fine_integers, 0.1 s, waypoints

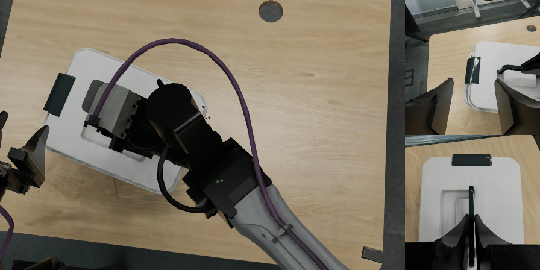R 279 140 225, 32 85 -43, 95 -27 17, 7. L 235 254 297, 97 -16 -17, -17 -98 -7, 56. Camera 99 -13 949, 23 3 -97, 12 -99 0
27918,13995,22498,-17481,-14743,-12600,699,23479,25368,29664,23450,-2739,19839,5649

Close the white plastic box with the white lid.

28143,14151,21870,-17590,-14713,-12434,0,23497,25372,29734,23516,-2667,19933,5576
